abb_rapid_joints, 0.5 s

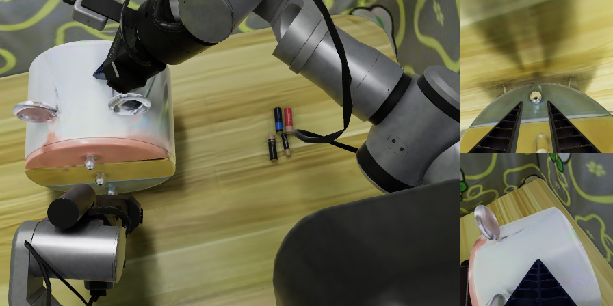R joints -82 -11 35 -48 -73 63 -112, 520 169 255, 21 70 -68, 89 -42 -15, 0. L joints -6 18 -6 -120 16 85 -93, 388 210 76, 43 -7 -90, 24 97 4, 36. Camera 80 82 988, 35 -9 -93, -24 -97 0
T_ROB_R: MoveAbsJ [-82.4,-10.7,35.2,-48.3,-72.8,63.4,-111.8], vmax, fine, tool0;
T_ROB_R: g_MoveTo 0.0;
T_ROB_L: MoveAbsJ [-6.5,18.3,-6.2,-120.0,15.6,84.7,-93.2], vmax, fine, tool0;
T_ROB_L: g_MoveTo 36.2;

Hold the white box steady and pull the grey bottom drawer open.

T_ROB_R: MoveAbsJ [-82.9,-11.5,38.2,-47.8,-75.3,62.5,-111.3], vmax, fine, tool0;
T_ROB_L: MoveAbsJ [-8.3,18.6,-7.7,-113.9,14.9,80.2,-99.2], vmax, fine, tool0;
T_ROB_L: g_MoveTo 0.0;
